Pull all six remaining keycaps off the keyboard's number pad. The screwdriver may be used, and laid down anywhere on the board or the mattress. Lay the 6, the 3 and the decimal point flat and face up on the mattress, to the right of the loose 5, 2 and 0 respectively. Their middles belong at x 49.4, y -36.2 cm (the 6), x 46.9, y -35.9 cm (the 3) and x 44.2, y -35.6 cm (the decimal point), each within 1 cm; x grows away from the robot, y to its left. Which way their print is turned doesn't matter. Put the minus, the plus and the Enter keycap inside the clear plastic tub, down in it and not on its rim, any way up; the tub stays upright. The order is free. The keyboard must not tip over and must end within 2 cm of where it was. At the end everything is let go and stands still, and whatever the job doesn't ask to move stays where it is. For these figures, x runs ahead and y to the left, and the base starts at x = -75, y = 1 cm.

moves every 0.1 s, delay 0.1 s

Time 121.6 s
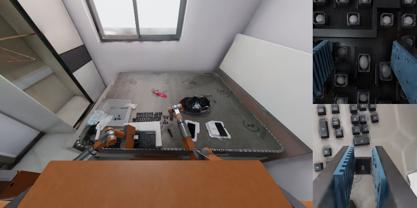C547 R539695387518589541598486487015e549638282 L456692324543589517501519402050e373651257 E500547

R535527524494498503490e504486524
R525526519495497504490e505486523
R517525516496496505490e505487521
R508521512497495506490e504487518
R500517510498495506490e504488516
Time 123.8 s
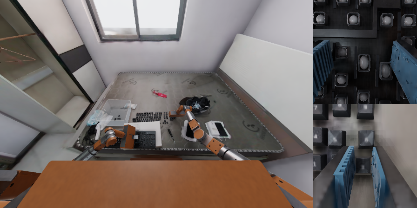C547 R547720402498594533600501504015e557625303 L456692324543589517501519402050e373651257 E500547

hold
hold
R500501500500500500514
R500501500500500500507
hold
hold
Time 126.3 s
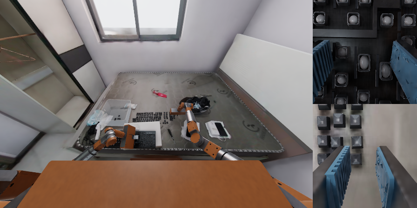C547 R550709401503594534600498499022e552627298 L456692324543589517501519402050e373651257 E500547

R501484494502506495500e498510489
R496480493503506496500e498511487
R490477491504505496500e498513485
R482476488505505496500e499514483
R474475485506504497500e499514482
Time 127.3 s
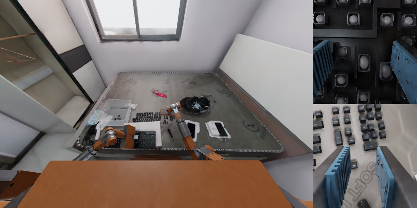C547 R526685382517586548598491482022e551640281 L456692324543589517501519402050e373651257 E500547

R446490445504496501500e502512480
R448492441503496502500e503511481
R453496437502495503500e503510482
R458499435501494502500e504510482
R464502435500494502500e503508484
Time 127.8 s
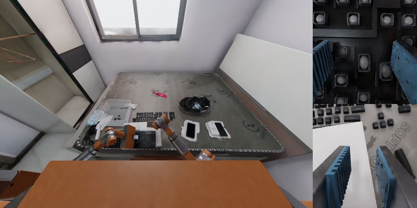C547 R498680351510584553599496488022e552646271 L456692324543589517501519402050e373651257 E500547

R469502437500495502500e503507486
R477503443499495502500e503506488
R482503450499495501500e503505489
R488503459499496501500e502504492
R492502471499497501500e502503494
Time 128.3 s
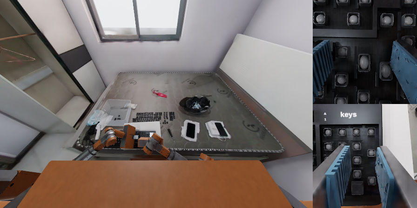C547 R485682320502585552600499497022e553649264 L456692324543589517501519402050e373651257 E500547

R497501483e501502497
R499501494e501501499
hold
hold
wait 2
R500504501500500500507
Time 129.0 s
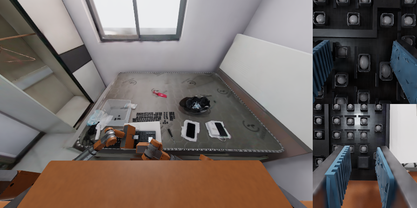C547 R483682314501586552600500499022e554650262 L456692324543589517501519402050e373651257 E500547

R499508501500500500507
R500509501
R501508501e498504484
R500507501e497504481
R500508498
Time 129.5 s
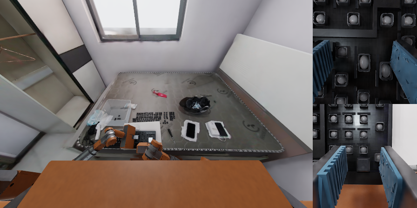C547 R484685314501586552600500499028e554651259 L456692324543589517501519402050e373651257 E500547

R500507499
R500506501
R500505501e497502488
R500505501e497502485
R501506499
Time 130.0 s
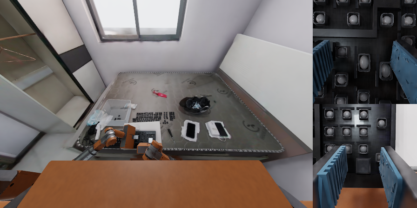C547 R483688315501586552600500499028e553651255 L456692324543589517501519402050e373651257 E500547

R500504500
R500504501
R500505500
R501505500e498501490
R500505501e497501488
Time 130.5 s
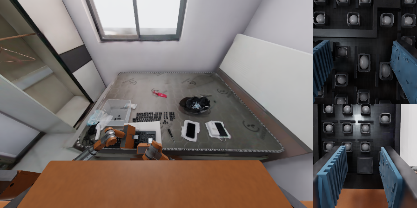C547 R483690315500586552600500499028e553652253 L456692324543589517501519402050e373651257 E500547

R500505500
R500504500
R500503500
R500502500
hold
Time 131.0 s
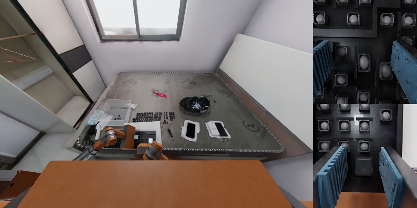C547 R483692315500586551600500499028e553652251 L456692324543589517501519402050e373651257 E500547

hold
hold
R500501500501501500472
R500501500501501500472
R500500499500500500482
R500500500500500500486
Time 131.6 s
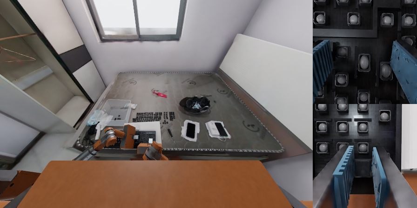C547 R483692315501585552600500498015e552652250 L456692324543589517501519402050e373651257 E500547

R500501500500500500486
R500501500500500500486
R500494499
R500488498
R499487497
R499487497
R500487498
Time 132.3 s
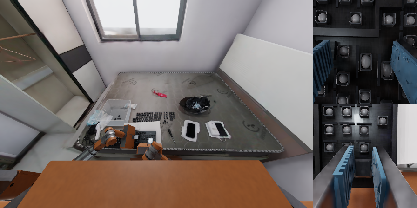C547 R483688314501586552600500499015e551652250 L456692324543589517501519402050e373651257 E500547

R499487498
R499487497e492499494
R499487497e492499494
R499487496
R499487498
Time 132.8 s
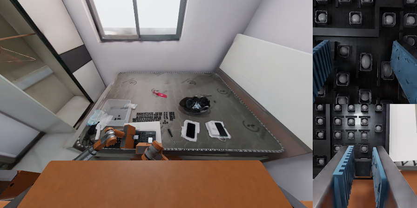C547 R483681312501586552600500499015e549651249 L456692324543589517501519402050e373651257 E500547

R499493499
hold
hold
hold
R501501503e499500501
R504501512500501499490e499500503
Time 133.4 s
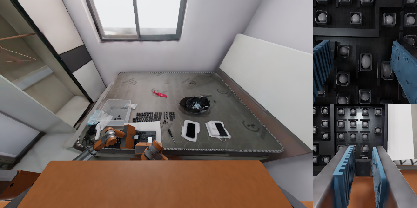C547 R483678312501586552600500499015e547650250 L456692324543589517501519402050e373651257 E500547

R509501523500502499490e498499506
R514502534501503498490e498498509
R519503544501504497490e497497511
R524504550500504498490e497496514
R530505554500504497490e498496516
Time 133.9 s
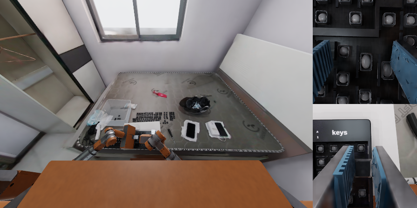C547 R490679329506585552600496494015e546649254 L456692324543589517501519402050e373651257 E500547

R537506557499504496490e497494518
R542508560498504497490e496493520
R547510559498504497490e497492521
R551513556497504497490e497491522
R552516551496503498490e497490523
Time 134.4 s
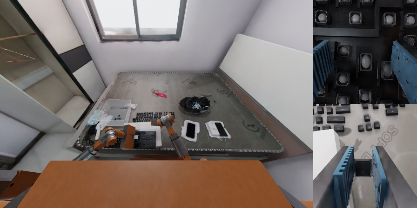C547 R515684364516586549599489487015e544644265 L456692324543589517501519402050e373651257 E500547

R550518545496502499490e498490523
R549521539495501500490e498489523
R546523534494500500490e499488524
R540525528494499501490e500487524
R533525523495498503490e500488522
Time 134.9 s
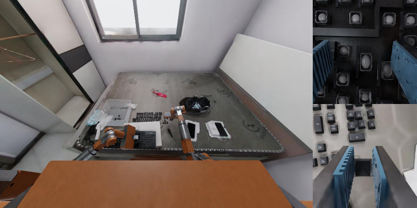C547 R539694383517589541598486488015e544639277 L456692324543589517501519402050e373651257 E500547

R526526518495498504490e500488520
R519526514496497504490e501488519
R511523512497496504490e501489518
R505521509497496505490e501489516
R501518507497495505490e501490515
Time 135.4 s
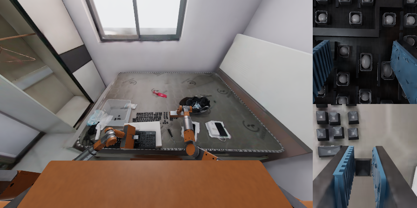C547 R550707392509593535600492495015e544632287 L456692324543589517501519402050e373651257 E500547

R497515506498496505490e502491513
R495512506499497505490e501493510
R494509504500497504490e501494507
R495506503500497502490e500496505
R496504501e500498503
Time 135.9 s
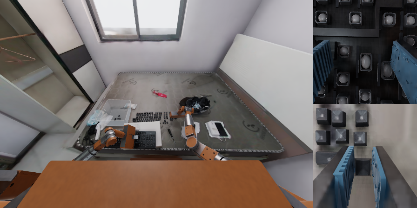C547 R548714394499594534600500503015e545628293 L456692324543589517501519402050e373651257 E500547

R498501501e501499502
hold
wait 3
R500507500e504502501
R499518500e509503503
R499519500e510503504
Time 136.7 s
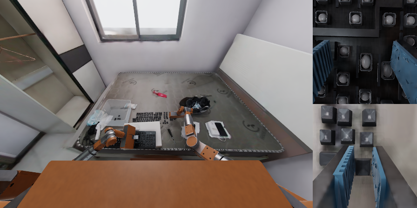C547 R546716395499594534600500505015e545628294 L456692324543589517501519402050e373651257 E500547

R500509499e505502502
hold
hold
hold
hold
R500500500500500501514
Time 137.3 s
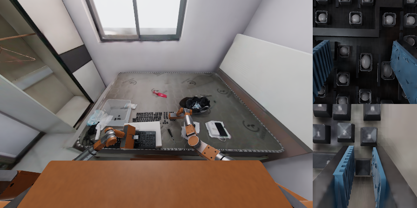C547 R546720395498594533600500505015e548628294 L456692324543589517501519402050e373651257 E500547

R500501500500500501507
hold
hold
hold
hold
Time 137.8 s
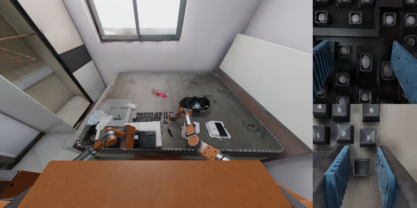C547 R546720395498594534600501504022e547628294 L456692324543589517501519402050e373651257 E500547

hold
R500494499 L500496499
R500488499 L500491498
R501487499 L500489498
R500487499 L500489498
R500487499 L500488498
R499487499 L500489498
